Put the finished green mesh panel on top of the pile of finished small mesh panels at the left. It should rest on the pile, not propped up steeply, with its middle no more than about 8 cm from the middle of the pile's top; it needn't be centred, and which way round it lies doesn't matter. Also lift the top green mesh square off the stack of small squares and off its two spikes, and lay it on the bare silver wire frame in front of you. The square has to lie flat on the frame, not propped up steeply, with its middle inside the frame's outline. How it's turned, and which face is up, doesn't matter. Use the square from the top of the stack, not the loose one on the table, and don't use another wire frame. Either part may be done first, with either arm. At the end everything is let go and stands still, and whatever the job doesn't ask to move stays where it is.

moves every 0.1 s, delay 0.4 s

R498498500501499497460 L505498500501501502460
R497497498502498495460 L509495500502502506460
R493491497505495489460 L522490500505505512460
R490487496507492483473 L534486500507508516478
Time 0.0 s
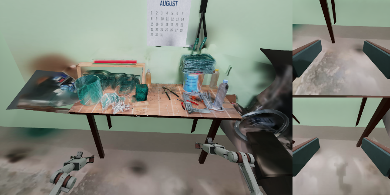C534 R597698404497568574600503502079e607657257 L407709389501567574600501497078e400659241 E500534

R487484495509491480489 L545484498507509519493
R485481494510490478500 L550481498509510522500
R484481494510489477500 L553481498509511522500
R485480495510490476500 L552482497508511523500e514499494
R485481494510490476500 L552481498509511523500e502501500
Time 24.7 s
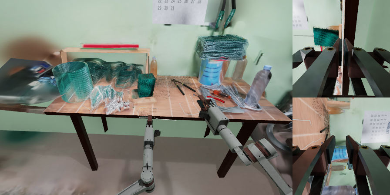C534 R569600398488499599500400499022e640644271 L507632400505500600499600500004e430651274 E500534

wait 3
L500494500
L500488500
L498473501
L497461501
L492454503499500500498
L486451506
L478457509498500499498
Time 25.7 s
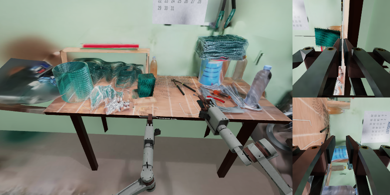C534 R569600398488499599500400499022e640644271 L507629400505501600499600499003e431650274 E500534

L472465511497501500498
L464476513496501500498e478494523
L458486516495500500498e469494526
L454491518496501502498
L451494518495501502498
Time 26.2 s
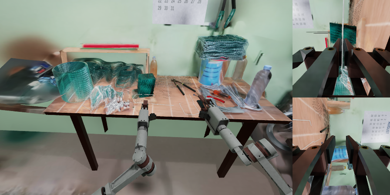C534 R569600398488499599500400499022e640644271 L499606403506505600498600495003e433648279 E500534

L450497519495500501498
L452496519495501501498e459491519
L450498519495501501498e455489518
L447497519497500501498
L448500519496500502498
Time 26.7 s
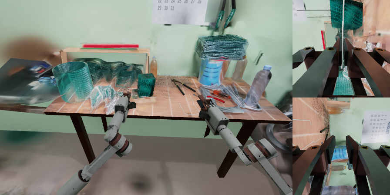C534 R569600398488499599500400499022e640644271 L476601411507515599497599485003e418645289 E500534

L449501519496500502498
L458503515497500501498
L467508512
L479510508
L488511504e485499495
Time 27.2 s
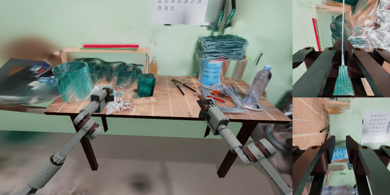C534 R569600398488499599500400499022e640644271 L449602421508525596495597475003e397640295 E500534

L495508502e490499498
L498503500
hold
hold
hold
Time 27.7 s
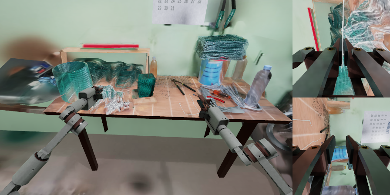C534 R569600398488499599500400499022e640644271 L435604426508526596494597475003e385637295 E500534

hold
R494501503 L500500500497500500540
R488501506 L500500501495500501540
R473500512 L501498502493500501540
R461501518 L500498502491500501531
R449501522 L500497502490501501518
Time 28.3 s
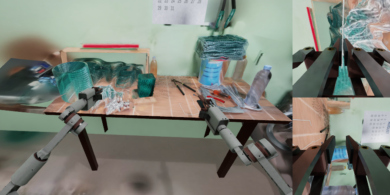C534 R569600398488499599500400499022e638644272 L435606426508528596494596473007e384636296 E500534

R443501525 L500498502490500501508
R440500525 L500495498492500501500
R441500526 L499494493493500501500
R440501526 L494488478494500501500
R440501525e444490520 L491482465495500501500
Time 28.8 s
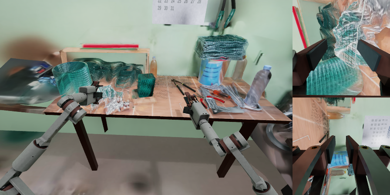C534 R551600407489499599500400499022e621646282 L436607426508544589492590457060e384629304 E500534

R447500522 L492482464496500500500
R454501519 L492484467497501500500
R469500513 L494488478e493493504
R481500507499500500500 L497492487499500500500
R492500503 L498497494
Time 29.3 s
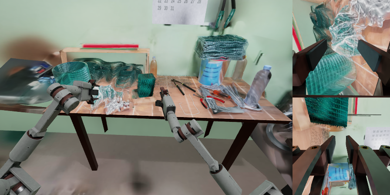C534 R520601421489500599500400499022e593643294 L433602415507556583491583445061e384623310 E500534

R498500501
hold
hold
hold
R499497505
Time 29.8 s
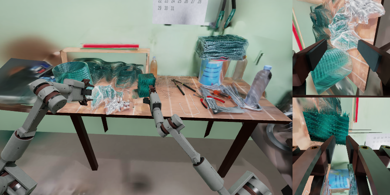C534 R508601426488500599499400500022e581639299 L431597406507558581491581442061e382621311 E500534

R498494510500499500500
R496488518500498500500
R496484525500498500500
R498488523
R498493518
R497496514
R498498512
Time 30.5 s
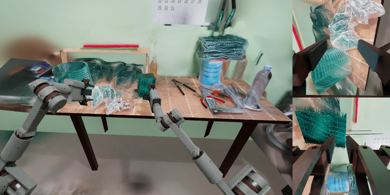C534 R507598432487501599499400500022e581636303 L431597406507558581491581442061e382621311 E500534

R499499506
hold
hold
hold
R500501500500499500478
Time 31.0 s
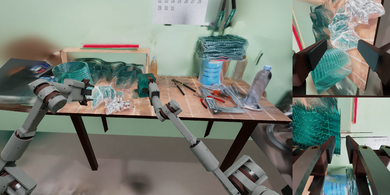C534 R506595440486500599499400500022e579630309 L431597406507558581491581442061e382621311 E500534

R500501500500499500478
R500500500500500499490
hold
hold
hold
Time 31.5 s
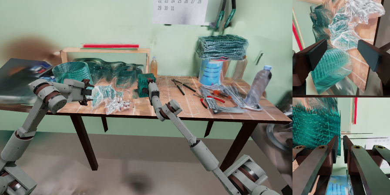C534 R505595440485501599500400500006e579630309 L431597406507558581491581442061e382621311 E500534

R500495501
R501490501
R500478501
R500468502
R500461502
R500459503
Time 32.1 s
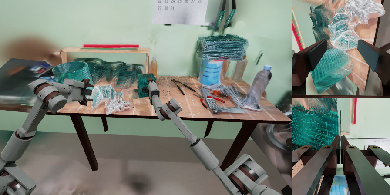C534 R505594441485500599499400500001e579629310 L431597406507558581491581442061e382621311 E500534

R500458503e489484511
R500459502e486484509
R499462502
R499463502
R500474502
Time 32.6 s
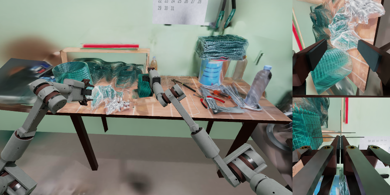C534 R506576442486500599498400500001e577621316 L431597406507558581491581442061e382621311 E500534

R500484501
R500493500e492500498
Re492503496
R499502500
hold
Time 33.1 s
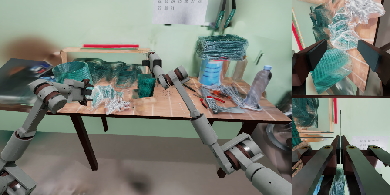C534 R506558443485500599499400500001e573612321 L431597406507558581491581442061e382621311 E500534

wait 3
R506500496
R512500493
R527500486499500500499
R541500479498501500499
R548508476497501500499e520525486
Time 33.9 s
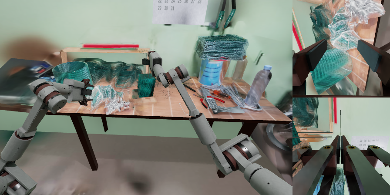C534 R506557443485500599499400500001e572613320 L431597406507558581491581442061e382621311 E500534

R549517475496501500499e521528481
R544534478495502501499
R539546481494502500499
R537553482492501499499
R536553481492501499499
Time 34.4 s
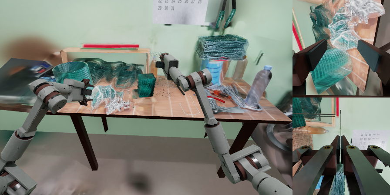C534 R524559433486504599498400504001e581622316 L431597406507558581491581442061e382621311 E500534

R537553481493502499499
R536553481493502499499
R536554481492502499499
R537553482493502499499
R534549483494501499499
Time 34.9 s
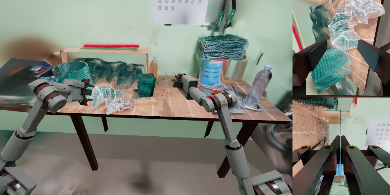C534 R545584422488517598498401517001e595636303 L431597406507558581491581442061e382621311 E500534

R531546484493501499499
R523536488495501499499
R516527492
R510521494
R507518496
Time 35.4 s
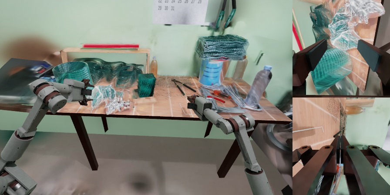C534 R563611413491530595497405530001e610647286 L431597406507558581491581442061e382621311 E500534

R503509498
R501503499
hold
hold
R500501501498501500540
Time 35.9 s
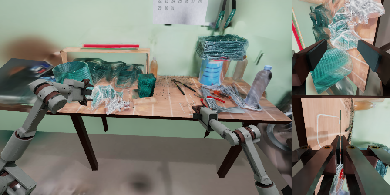C534 R570623409492533594496405532002e617650276 L431597406507558581491581442061e382621311 E500534

R500501501495501500540
R500499501493500500540
R500499502492500499521
R500499502492500499508
R500499502492500500500
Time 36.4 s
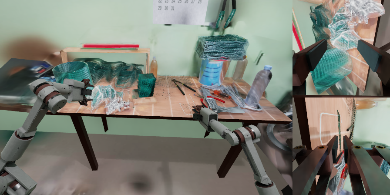C534 R570624409493535593496406535020e616649277 L431597406507558581491581442061e382621311 E500534

R500497497493500500500
R500495492494500499500
R501489478495500499500
R502484465496500500500
R502484464497500500500
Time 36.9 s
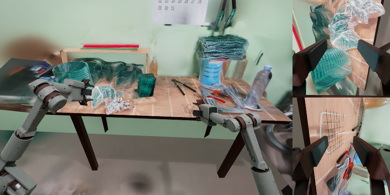C534 R570624409493549587495413548051e614645287 L431597406507558581491581442061e382621311 E500534

R502485466497500500500
R502489476
R501492486499500500500
R501498493
hold
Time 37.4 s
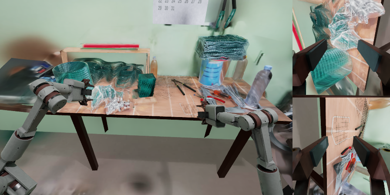C534 R571618394494556583494417556051e613643291 L431597406507558581491581442061e382621311 E500534

hold
hold
hold
hold
hold
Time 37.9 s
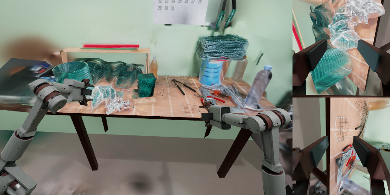C534 R572615389493557582494418557051e613643292 L431597406507558581491581442061e382621311 E500534

hold
hold
hold
hold
hold
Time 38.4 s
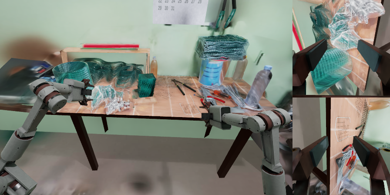C534 R572615389494557582494418557051e613643292 L431597406507558581491581442061e382621311 E500534

hold
hold
hold
hold
hold
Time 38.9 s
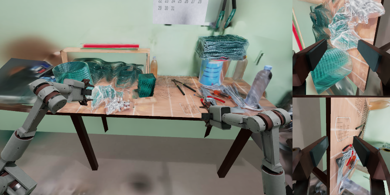C534 R572615389494557582494418557051e613643292 L431597406507558581491581442061e382621311 E500534

done
